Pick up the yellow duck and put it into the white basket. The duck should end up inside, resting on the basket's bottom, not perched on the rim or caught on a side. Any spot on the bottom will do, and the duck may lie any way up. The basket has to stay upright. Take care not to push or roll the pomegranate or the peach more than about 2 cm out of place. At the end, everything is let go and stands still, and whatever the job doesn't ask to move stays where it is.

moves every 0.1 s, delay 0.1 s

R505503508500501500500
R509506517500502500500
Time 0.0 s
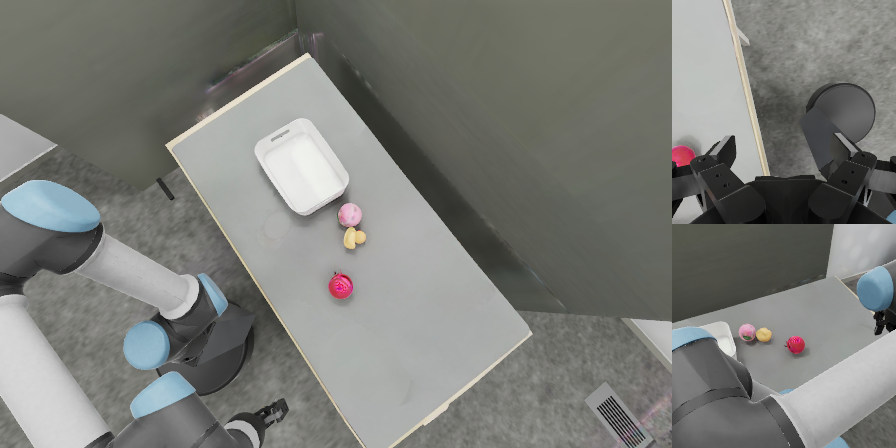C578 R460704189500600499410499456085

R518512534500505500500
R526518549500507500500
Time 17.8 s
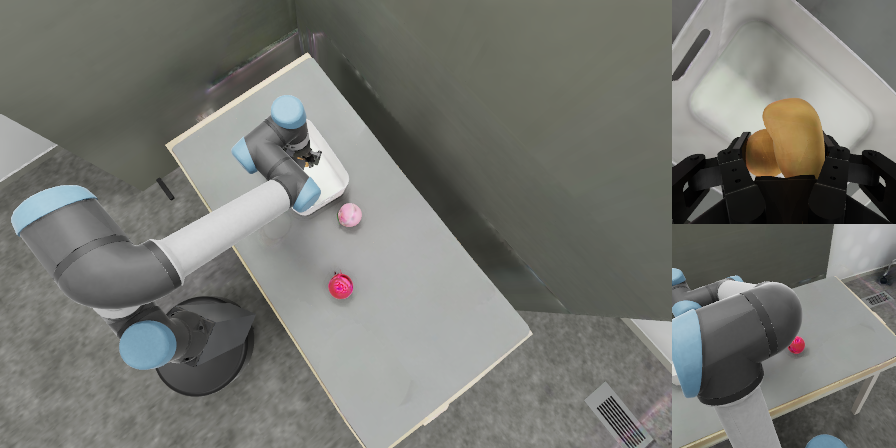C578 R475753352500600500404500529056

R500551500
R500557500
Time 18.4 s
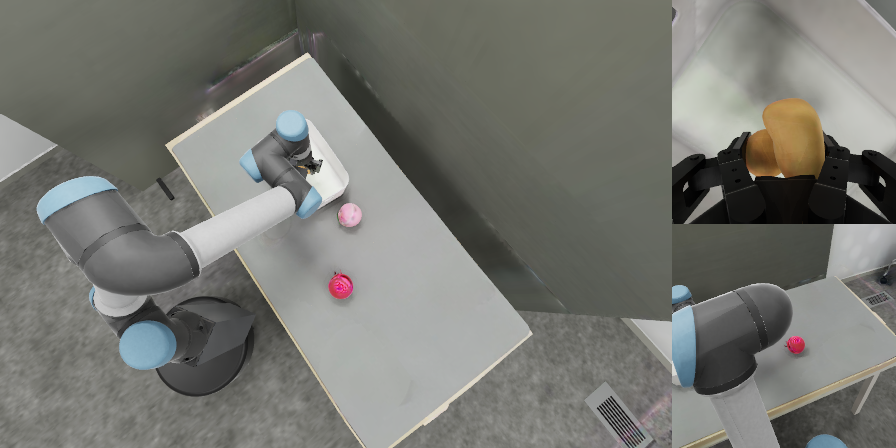C578 R475769352500600500404500529056

R500525500
R500517500
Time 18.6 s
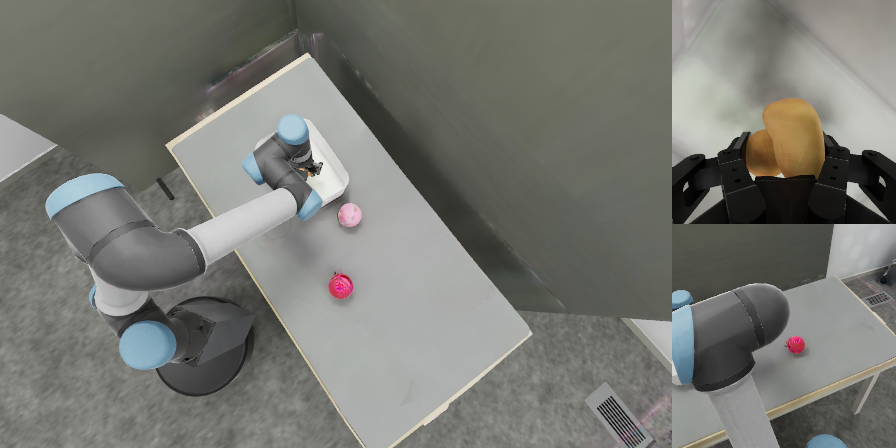C578 R475774352500600500404500529056

R500512499
R500507499
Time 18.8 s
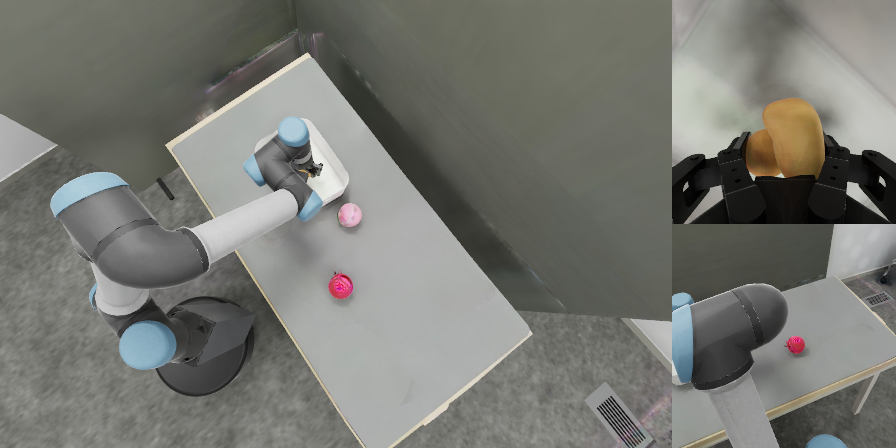C578 R475776352500600500404500529056

R500505499
R500503500
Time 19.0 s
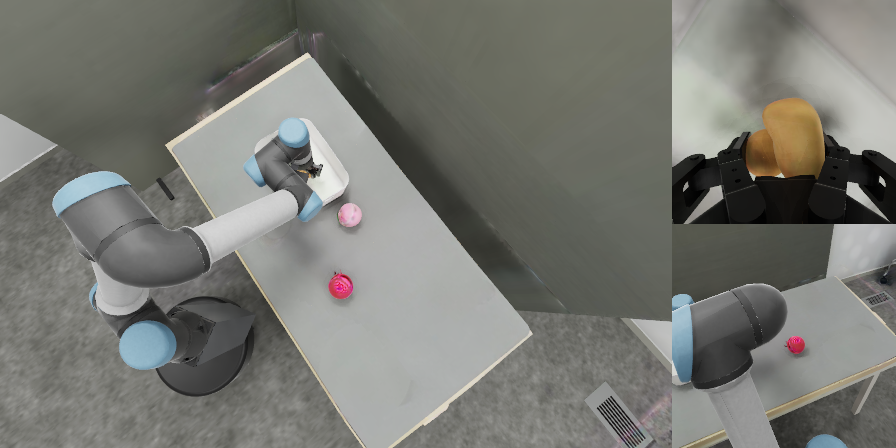C578 R475777352500600500404500529056

hold
hold
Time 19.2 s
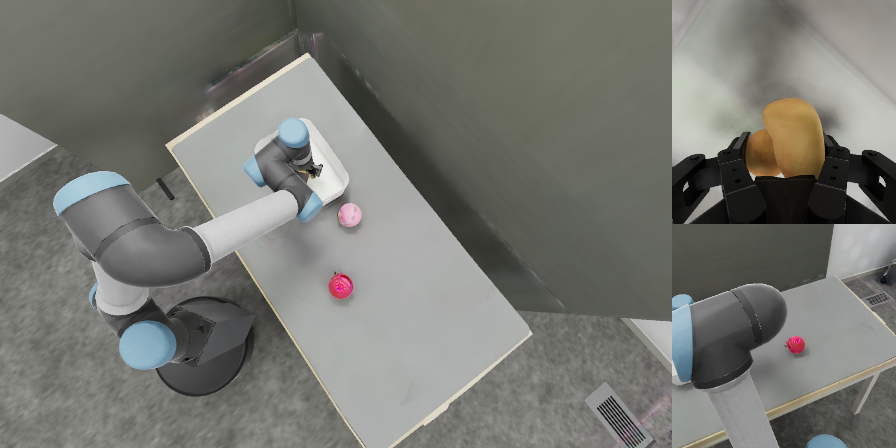C578 R475777352500600500404500529056

hold
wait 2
R500499500500500500529
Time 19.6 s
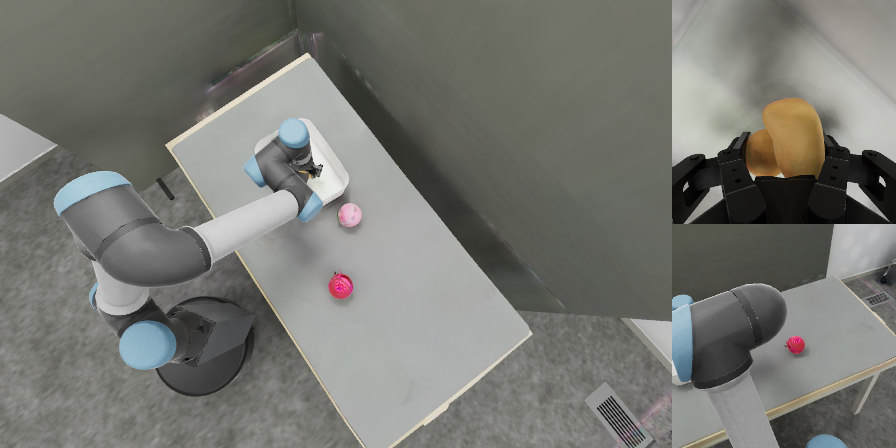C578 R475778352500600500404500529056

R500499500500500500529
R500499500500500500529
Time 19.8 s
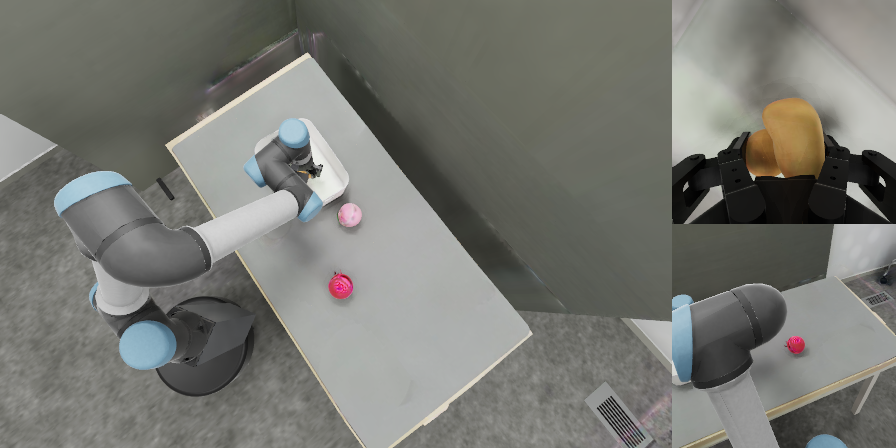C578 R475778352500600500404500529056

R500499500500500500529
R500498500500500500525
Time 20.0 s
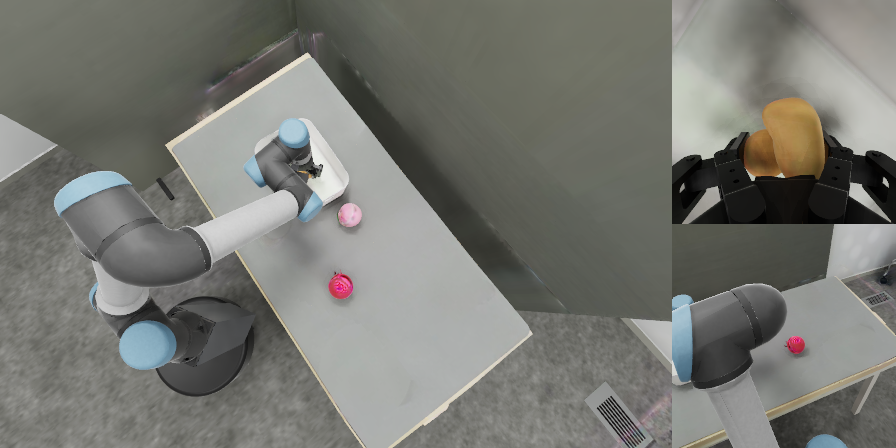C578 R475778352500600500404500529068

R500497500500500500509
R500491500
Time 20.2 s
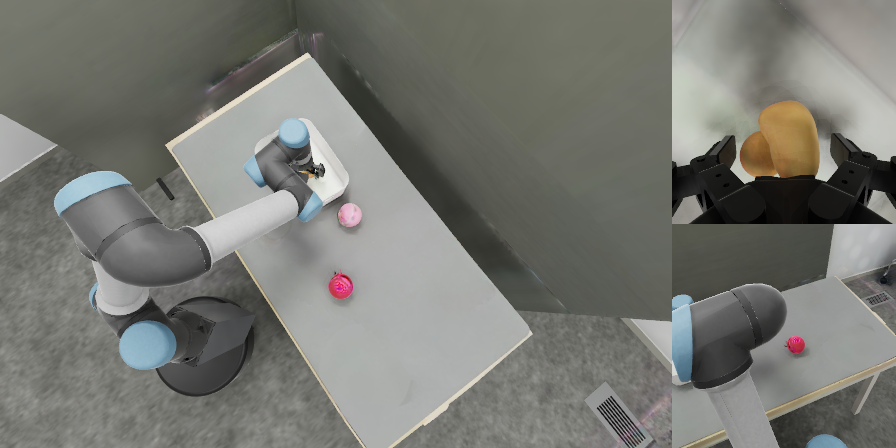C578 R475778352500600500404500529085

R500484500
R500469500
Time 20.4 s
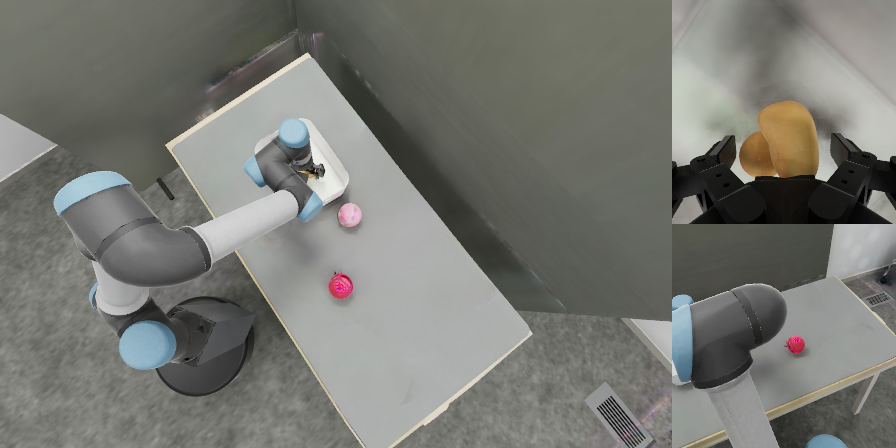C578 R474777352499600500404499529085

R501456500
R501443501
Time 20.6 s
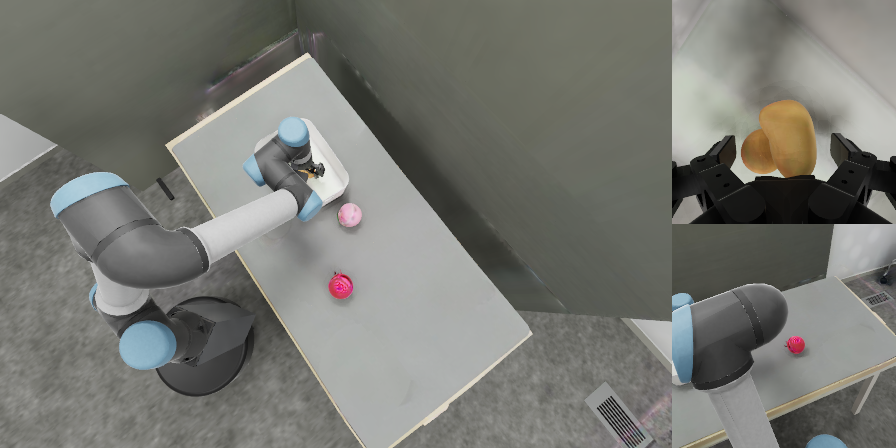C578 R474775352499600500404499529085

R501433501
R501433501
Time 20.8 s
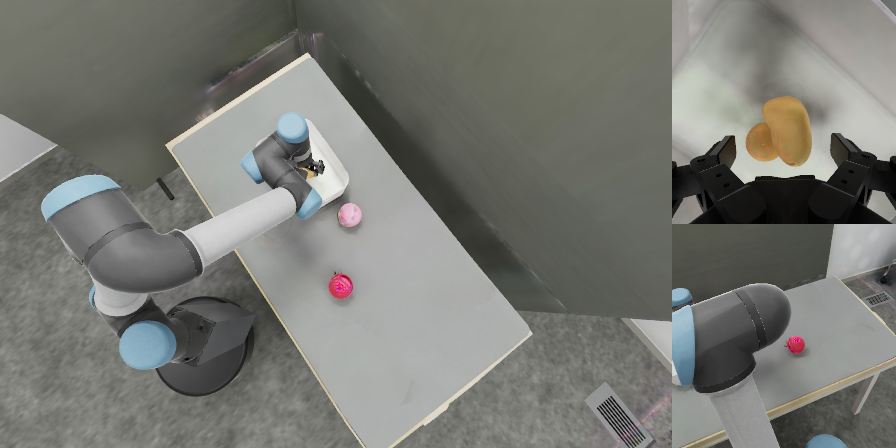C578 R474769352499600500404499529085

R501435500
R500445500
